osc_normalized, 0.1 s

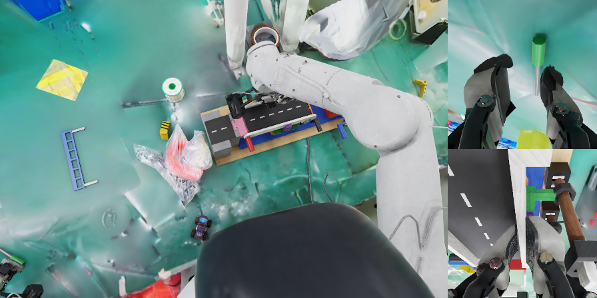R 511 -199 125, 0 -14 -99, 100 7 -1, 7. L 209 659 78, 32 3 -95, -68 70 -21, 25. Camera 193 25 1044, 21 -5 -98, -25 -97 0

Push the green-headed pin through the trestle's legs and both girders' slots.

[0.000, 0.000, 0.000, 0.000, 0.000, 0.000, 1.00, 0.002, 0.015, -0.002, 0.002, 0.004, -0.002, 0.60]
